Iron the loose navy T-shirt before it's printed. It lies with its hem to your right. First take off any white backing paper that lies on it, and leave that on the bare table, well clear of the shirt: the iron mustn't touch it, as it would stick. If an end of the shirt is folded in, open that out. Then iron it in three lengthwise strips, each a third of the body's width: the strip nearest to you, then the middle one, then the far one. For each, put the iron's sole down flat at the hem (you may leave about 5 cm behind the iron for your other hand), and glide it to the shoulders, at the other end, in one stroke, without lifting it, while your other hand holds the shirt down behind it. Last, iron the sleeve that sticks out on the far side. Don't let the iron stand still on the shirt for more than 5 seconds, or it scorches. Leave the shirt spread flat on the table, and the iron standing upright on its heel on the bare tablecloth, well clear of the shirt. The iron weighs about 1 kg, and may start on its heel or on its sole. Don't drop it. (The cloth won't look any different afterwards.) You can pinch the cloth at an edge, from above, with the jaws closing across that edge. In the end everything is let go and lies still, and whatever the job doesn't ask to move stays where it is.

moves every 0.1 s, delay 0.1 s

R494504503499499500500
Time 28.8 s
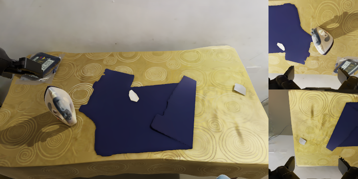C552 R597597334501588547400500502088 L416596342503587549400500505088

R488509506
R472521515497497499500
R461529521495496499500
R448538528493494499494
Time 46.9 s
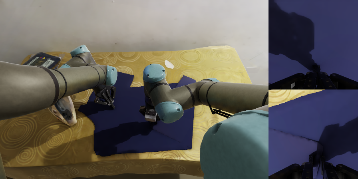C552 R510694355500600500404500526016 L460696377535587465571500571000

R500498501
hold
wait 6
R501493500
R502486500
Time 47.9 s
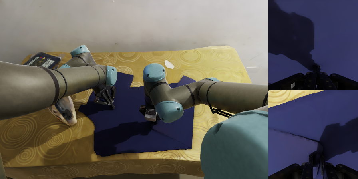C552 R510693355500600500404500526016 L460696377535587465571500571000

R505468499
R507456498
R513444496
R517441496
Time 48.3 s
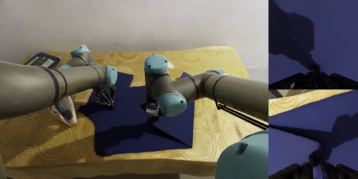C552 R511681354500600500403500526016 L460696377535587465571500571000

R525440494
R529441493500500500486
R536447490500500500488
R540450490500500500489
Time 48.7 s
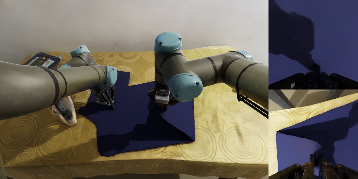C552 R520660352500600499403500526011 L460696377535587465571500571000

R547458488500500500490
R551462487500500500491
R557473485500500500491
R560480484
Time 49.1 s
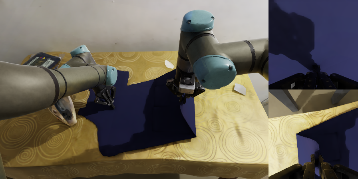C552 R537644348500600500403500526009 L460696377535587465571500571000

R562493483
R562499483
R561512483
R560519483
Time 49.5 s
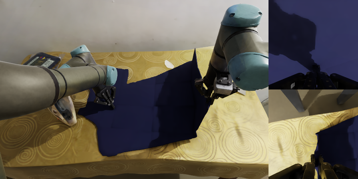C552 R560641342500600500403500526009 L460696377535587465571500571000

R556531485
R553536486
R547544488
R543548488
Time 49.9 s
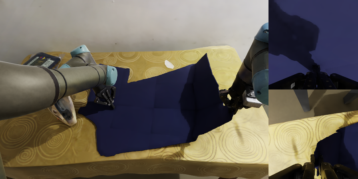C552 R577650337500600500403500526010 L460696377535587465571500571000

R536555490
R532558491
R524556493
R519553494
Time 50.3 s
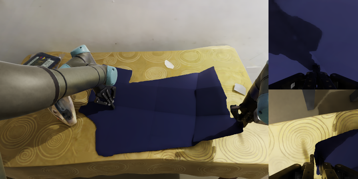C552 R592671333500600500403500526012 L460696377535587465571500571000

R512545496
R508540496
R505532497
R504530497
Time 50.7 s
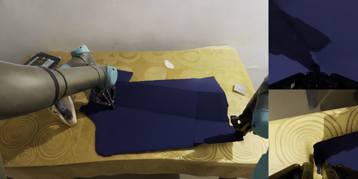C552 R596687332500600500403500526015 L460696377535587465571500571000

R503521498
R502515498
R501507498500500500520
R501504498500500500520
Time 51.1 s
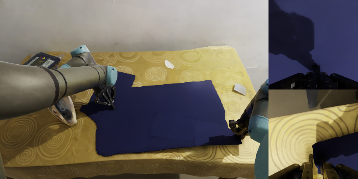C552 R597693332500600500403500526016 L460696377535587465571500571000

R500502498499501500520
R500501499499501500510
hold
hold
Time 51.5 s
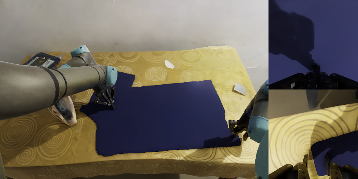C552 R597694332500600500404500526036 L460696377535587465571500571000

hold
hold
hold
hold
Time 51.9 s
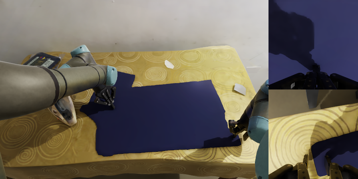C552 R597694332500600500403500526036 L460696377535587465571500571000

hold
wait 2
R500491500 L500495500
R500483500 L500489500
R501466501 L497473500500500500514
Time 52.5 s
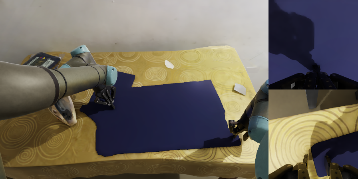C552 R597693331499600499404500526036 L460695377535587464571500571000

R501456501 L495459500501501501500
R501458501 L489443498502502501517
R501468501 L484435496503502502505
R500485500 L479427495504503503521
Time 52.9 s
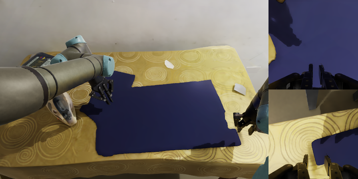C552 R597679331499600499404500526036 L457680376534587465572501570016

R501492501 L476425494505503504518
L475424493505503504535
L475425493504503503526
L474426493504503503534
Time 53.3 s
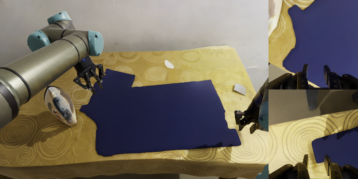C552 R597677331499600499404500526036 L449654374528590468574501567039

L473428493505503503525
L464442490508504506525
L457456488511504508517
L443481483515505511510
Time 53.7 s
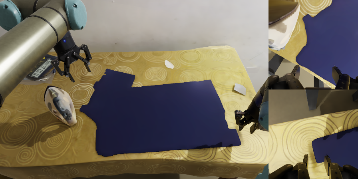C552 R597677332499600499404500526036 L438630371522594474577500564073

L435496481517505513500
L436509481517506513500
L443511484515505511500
L463511489510503507500
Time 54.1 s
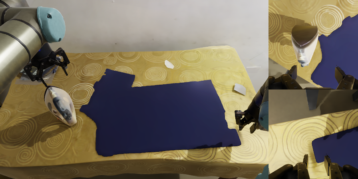C552 R597677332500600499404500526036 L416629364505600492581500559079

L477508494506502504500
L492503498
L496501499
hold
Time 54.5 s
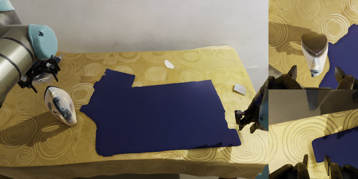C552 R597677332500600499404500526036 L408632362500600500582500557079

hold
L500505500
L501510500
L501520500
L501525500
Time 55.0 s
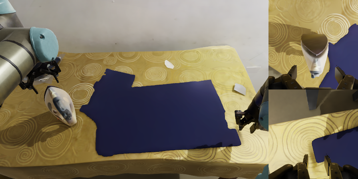C552 R597677332500600499404500526036 L408635362500600500582500557079

L500529500
L500527500
L500521500
L500515500
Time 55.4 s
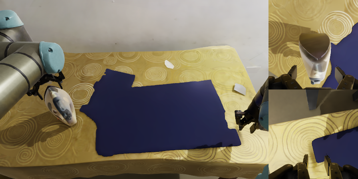C552 R597677332500600499404500526036 L408643362500600500582500557079

L500507500500500500483
L500503500500500500483
L500500500500500500483
hold
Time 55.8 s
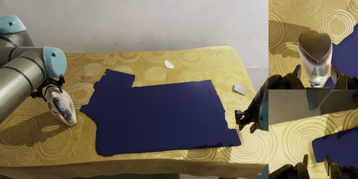C552 R597677332500600499404500526036 L408647362500600500582500557063

hold
hold
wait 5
L500500500500500500460
L500500500500500500460
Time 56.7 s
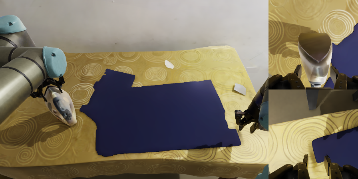C552 R597677332500600499404500526036 L408647362500600500582500557062

L500500500500500500460
L500500500500500500460
L500500500500500501460
L500500500500500501460
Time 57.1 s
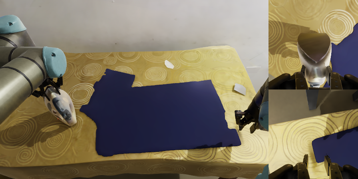C552 R597677332500600499404500526036 L408647362500600500582500557041

L500500500500500500460
hold
hold
hold
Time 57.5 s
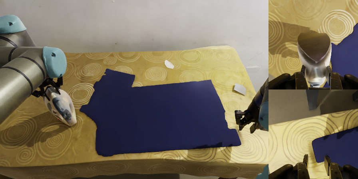C552 R597677332500600499404500526036 L408647362500600500582500557041

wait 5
L500500500500499500490
L500499500
L500498500500492500490
L500497500500486500490
L500497500500477500490
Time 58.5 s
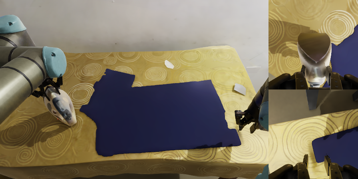C552 R597677332500600499404500526036 L408647362500600500581500559041

L500497500500472500490
L500498500500468500461
L500498500500467500461
L500499500500468500462
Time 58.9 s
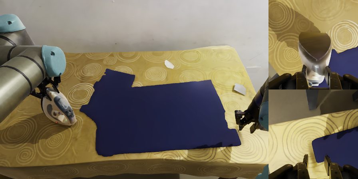C552 R597677332500600499404500526036 L408646362500600499556500583038

L500500500500500500490
L500500500500500500464
L500500500500493500465
L500499499500495500465
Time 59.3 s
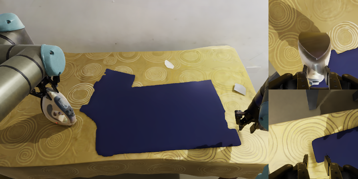C552 R597677332500600499404500526036 L408645362500600500553500585035

L500498499500500500465
hold
hold
hold
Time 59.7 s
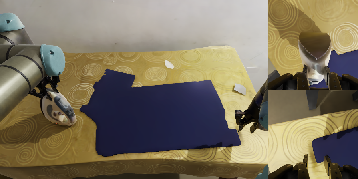C552 R597677332500600499404500526036 L408645362500600499551500586035

hold
L500499501500500500514
L500499501500500500509
L500498500500500500531
L500497500500500500528
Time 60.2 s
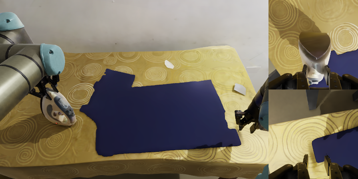C552 R597677332500600499404500526036 L408645362500600500551500586041

L500486500500500500533
L500477500500500500521
L502473498502500504514
L505476497504501508500
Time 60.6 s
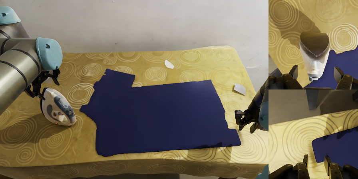C552 R597677332500600499404500526036 L408639362500600500551500586077

L511492493509501516500
L514507490513502521500
L517521488516502526500
L517524489517502527500
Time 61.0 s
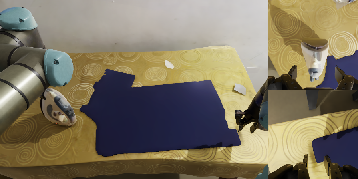C552 R597677332500600499404500526036 L412637359479597512552501585078

L517526489518502528500
L516525489519502528500
L516523489518502528500
L516522489518501528500
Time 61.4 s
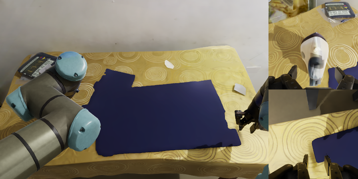C552 R597677332500600499404500526036 L417646355448579533554500584078

L516521489518501528500
L516522489519502528500
L513522492519502528500
L509522494519501528500
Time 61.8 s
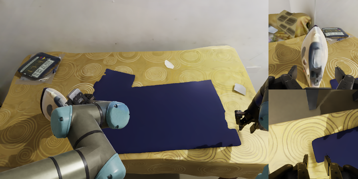C552 R597677332500600499404500526036 L423654351426546549555500584078

L500521500517500526500
L494520504516501524500
L491515507511501518500
L492510506508500512500
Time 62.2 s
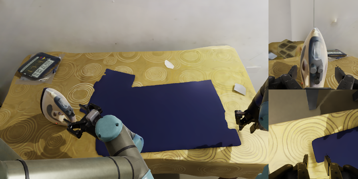C552 R597677332500600499404500526036 L423661351417509556556500583078

L495504504503500505500
L498502502
hold
hold
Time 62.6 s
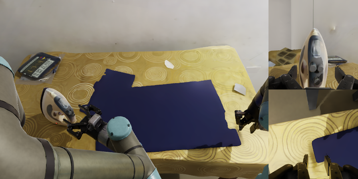C552 R597677332500600499404500526036 L422663352417500556556500583078

hold
L497504502
L494507504500499500500
L487513510
L482517514500498500500
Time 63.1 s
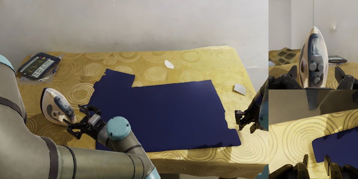C552 R597677332500600499404500526036 L421664353417500556556500583078

L479518516
L480515515500498501500
L482508513
L484504511
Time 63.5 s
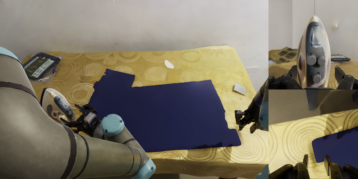C552 R597677332500600499404500526036 L413670359416500554554501584078

L488500508
L491500506
L496500503500500500479
L498500501500500500479
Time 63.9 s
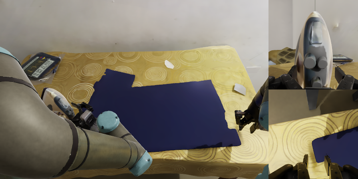C552 R597677332500600499404500526036 L409671361416500554554501584078

L500500500500500500479
L500500500500500500495
hold
hold
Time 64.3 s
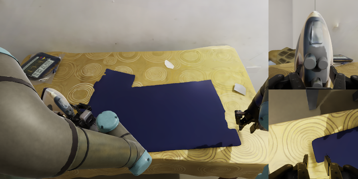C552 R597677332500600499404500526036 L409671362416500554554501584057

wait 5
L500500500500500500460
L500500500500500500460
L500500500500500500460
L500500500500500500460
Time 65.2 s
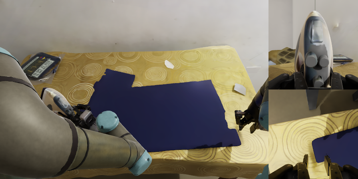C552 R597677332500600499404500526036 L409671361416500554554501584044

L500500500500500500460
L500500500500500500460
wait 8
R499501500501497500500 L498497502
R499501500502495501500 L495494503
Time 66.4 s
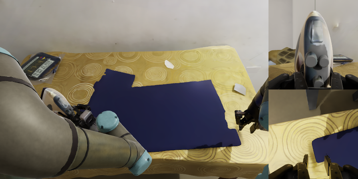C552 R597677332500600499403500526036 L409671362416500554554501584044

R499502500505490503500 L488487508
R499503501506486505500 L483482511
R498504501508481506493 L478477514
R498504501509478507493 L477476515
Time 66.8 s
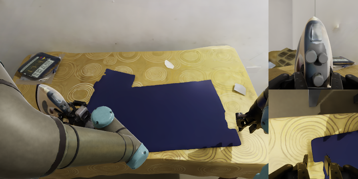C552 R597677332495600505401494512036 L404666364416500554554501584044

R498504500510476508491 L482473512500497499490
R498505500510475508500 L489471509499494498490
R497505500510475508495 L512474502497493494490
R497505500510475508500 L529480497494493490490
